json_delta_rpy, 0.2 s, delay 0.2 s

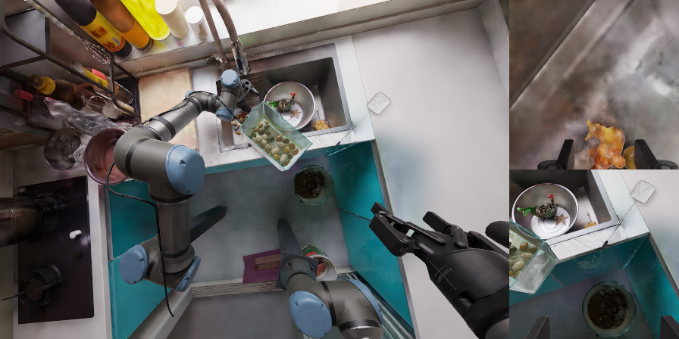R 376 -361 621, 47 0 -88, 3 -100 1, 88. L 784 132 53, 8 -2 -100, -51 -86 -2, 53. Camera 381 -103 945, 6 11 -99, 20 -98 -9

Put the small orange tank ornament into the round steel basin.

{"left": {"position": {"x": 0.4, "y": 0.7, "z": 1.9}, "rotation": {"roll": 0.3, "pitch": 0.0, "yaw": 0.0}}}
